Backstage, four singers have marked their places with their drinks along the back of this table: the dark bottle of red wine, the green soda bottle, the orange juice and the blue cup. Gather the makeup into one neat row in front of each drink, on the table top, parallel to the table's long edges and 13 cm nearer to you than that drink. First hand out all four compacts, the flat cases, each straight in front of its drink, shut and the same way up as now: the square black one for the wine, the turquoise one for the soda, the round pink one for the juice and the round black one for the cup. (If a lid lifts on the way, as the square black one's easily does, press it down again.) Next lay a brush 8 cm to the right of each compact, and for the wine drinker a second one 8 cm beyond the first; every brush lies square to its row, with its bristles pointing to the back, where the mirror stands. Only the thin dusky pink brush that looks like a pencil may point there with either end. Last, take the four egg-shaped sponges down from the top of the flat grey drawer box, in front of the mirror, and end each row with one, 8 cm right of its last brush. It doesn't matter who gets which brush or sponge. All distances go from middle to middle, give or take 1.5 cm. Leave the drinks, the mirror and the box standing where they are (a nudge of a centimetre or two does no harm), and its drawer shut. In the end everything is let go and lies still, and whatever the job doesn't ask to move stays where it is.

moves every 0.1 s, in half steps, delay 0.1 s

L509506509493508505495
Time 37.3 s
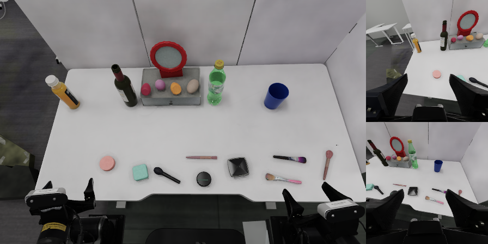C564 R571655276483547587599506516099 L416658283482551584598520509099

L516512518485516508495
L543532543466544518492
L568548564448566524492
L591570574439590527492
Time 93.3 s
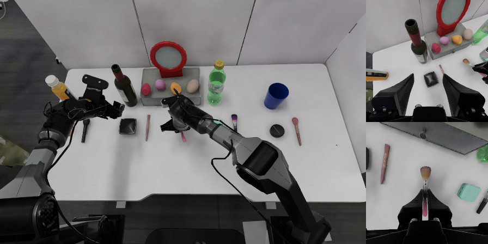C564 R486701341491597521598504521009 L433669351519580557592505462068

R427538529511544523500
R454552518508524513500
R475548509505508507500
R482540504505500505500
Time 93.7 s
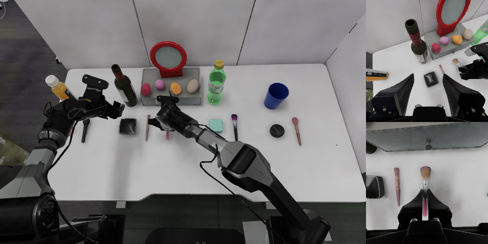C564 R476708346488595528599513496009 L433669351519580557592505462068

R484522502504498504500
R486512500
R488506499
R488502499
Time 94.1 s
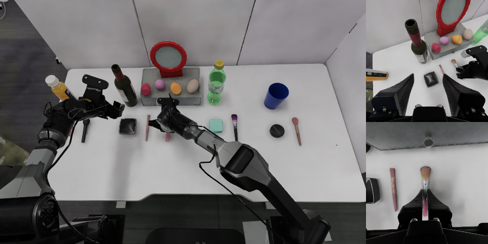C564 R475712346488595529599514495009 L433669351519580557592505462068

R486502500504496504500
R488502499
R492502497
R498504496
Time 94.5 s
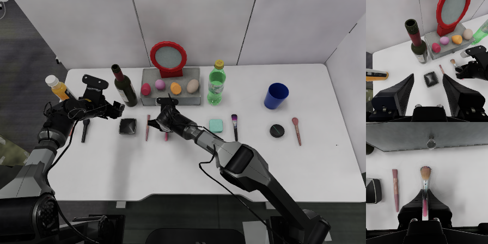C564 R474712347486594530599516496009 L433669351519580557592505462068

hold
hold
hold
hold
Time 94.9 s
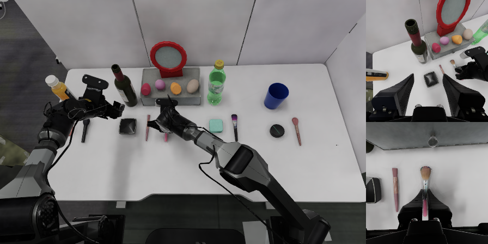C564 R474712347486594530599516496009 L433669351519580557592505462068

R500498500500500500516
R502498500500500500516
R502478498500500500509
R504460496
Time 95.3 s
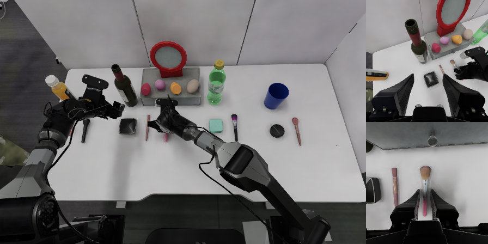C564 R474712346486594530599515496023 L433669351519580557592505462068

R522428495500498498500 L510502503500506500500
R540406497500494496500 L523504505498510500500
R581408505501486492538 L558514517496526502500
R620422514503482488538 L590524526492538503500
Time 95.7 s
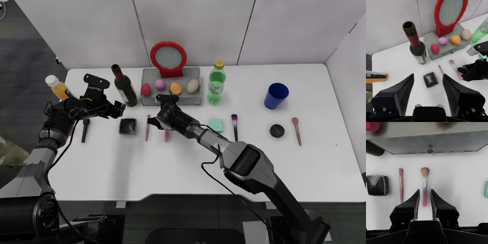C564 R477701345486594531599515499031 L436669352521580556591505458068

R650434525507480487523 L617534538493550505500
R655434530511480491500 L632538545495556505500
R653430532515480494500 L637540552496556504500
R651426532520480496500 L636540556498556504500
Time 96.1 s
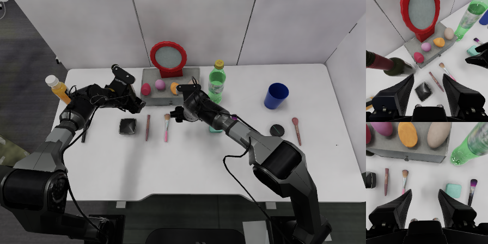C564 R501689348489594532599508510062 L455673359533582546576506435068

R651426532524482495500 L618542575504550504500
R653426532528482495500 L601542591508546503500
R653424530532486494500 L535534593508524501500
R653424530533488492500 L476526587508506501500
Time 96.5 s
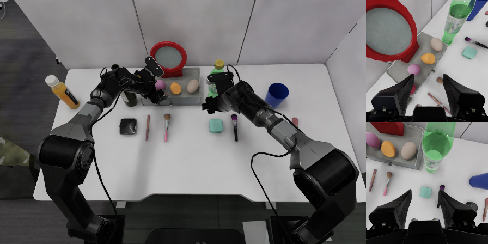C564 R527677352488590542598504520062 L473680372542582538554510417068

R644426529533490490500 L453514560504496500500
R638430530533492488500 L451508542502492500500
R601448522525494489500 L472504517
R568464516517498492500 L489504505
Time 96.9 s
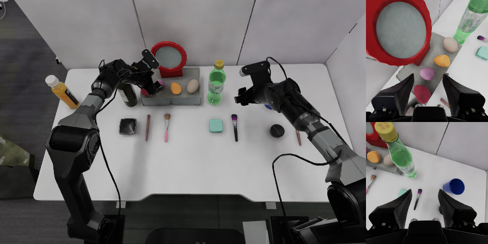C564 R551665357491582557597494525062 L468682382542581541555513418068

R531482508510498497500 L496506500
R513490507 L496506500
R507494505 L496506500
R504496504 L498504500
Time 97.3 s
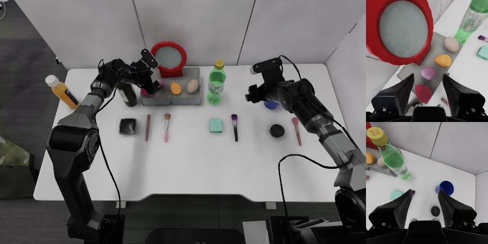C564 R557663358492579561596490526062 L467682383541581541555513418068

R502494504
R502494504
R502496504
R502496504
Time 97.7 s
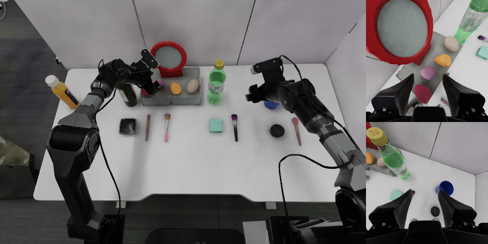C564 R557663358492579561596490526062 L467682383542581540555512418068

R500496502
hold
hold
L500510504
L501518506
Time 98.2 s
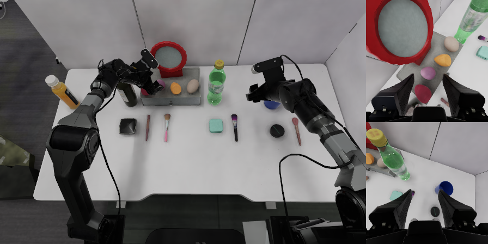C564 R557662358492578562596490525062 L467682383542581540555512418068

L510542515
L515560522
L517560524
L516552520
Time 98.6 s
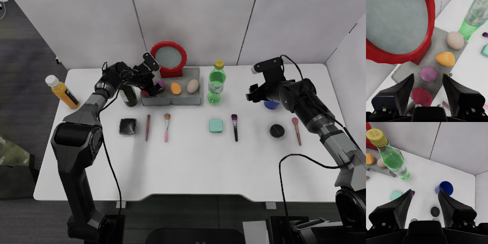C564 R557662358492578562596490525062 L468690384542582539555511417068

L516524514506500499495
L511506509506500499495
L509496507506500499492
L506498503504500500493
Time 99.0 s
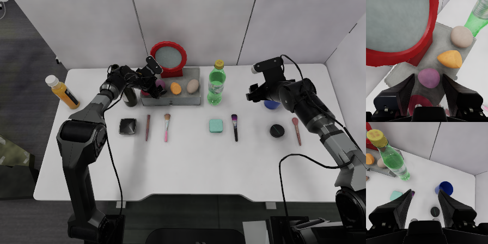C564 R557662358492578562596490525062 L469695386542582540556511418062

L506500501502500500492
L506500501502500500492
L506502501500500500492
L504502500500500500492
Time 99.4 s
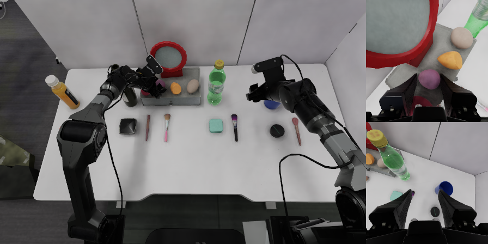C564 R557662358492578562596490525062 L469695386542581541556512418051

L502502500500500500492
L500500500500500500492
L496488496500500500492
L493476491500500500492
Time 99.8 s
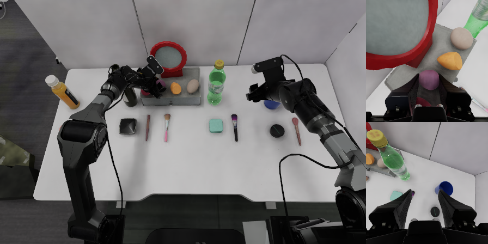C564 R557662358492578562596490525062 L470695386542581541556512418040

L486448484500500500492
L477422475500500500495
L475424475498500500495
L475440477498500502506
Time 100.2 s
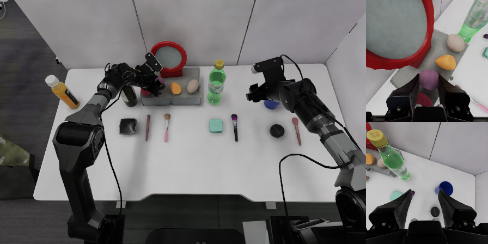C564 R557662358492578562596490525062 L469687385543580541555513417038

L480466484
L485482492
L487490493
L489490495
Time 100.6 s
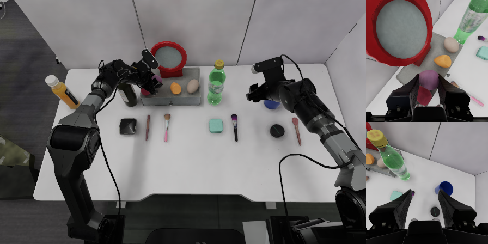C564 R557662358492578562596490525062 L468683383543581541555513417039

L489490495
L489490495
L492492497
L494496499
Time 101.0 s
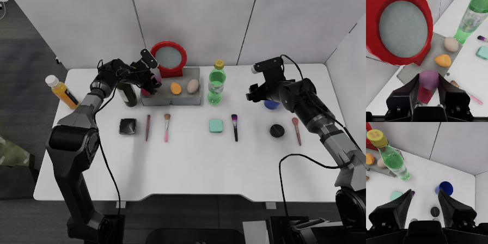C564 R557662358492578562596490525062 L467682383542581541555513417039

hold
hold
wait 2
R489504493498498498500 L513498492498502500500
R480506484498496498500 L524500485498504498500
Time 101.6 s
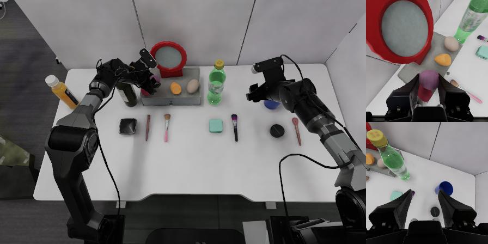C564 R557662358492578562596490525062 L466682382542581540555513417039

R442518469493488495500 L539506455488496501500
R410530456491480489500 L552518425479488507500
R378546456488474485500 L518530415471460511500
R363556462488474481500 L472538421470438516500
